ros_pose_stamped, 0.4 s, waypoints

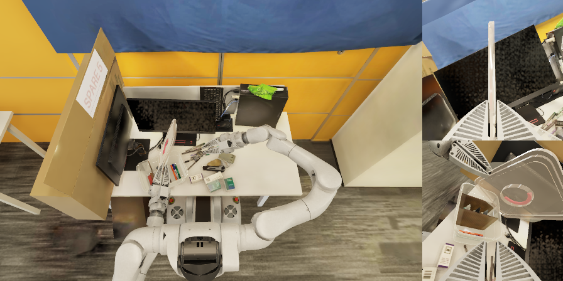R 474 -23 309, 9 78 -61, 83 28 48, 13. L 389 190 297, 100 -5 -8, -8 -91 -42, 10. Camera -130 -25 1473, 49 -2 -87, -3 -100 1
right_pose: {position: {x: 0.4740, y: -0.0225, z: 0.3091}, orientation: {x: -0.443, y: -0.781, z: -0.405, w: 0.170}}
right_gripper: {position: 0.0133}
left_pose: {position: {x: 0.3886, y: 0.1902, z: 0.2971}, orientation: {x: -0.714, y: 0.176, z: -0.665, w: 0.127}}
left_gripper: {position: 0.0097}

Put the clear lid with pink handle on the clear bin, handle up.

right_pose: {position: {x: 0.4746, y: -0.0502, z: 0.2885}, orientation: {x: -0.376, y: -0.816, z: -0.412, w: 0.152}}
right_gripper: {position: 0.0160}
left_pose: {position: {x: 0.3746, y: 0.2006, z: 0.2781}, orientation: {x: -0.698, y: 0.270, z: -0.625, w: 0.222}}
left_gripper: {position: 0.0000}
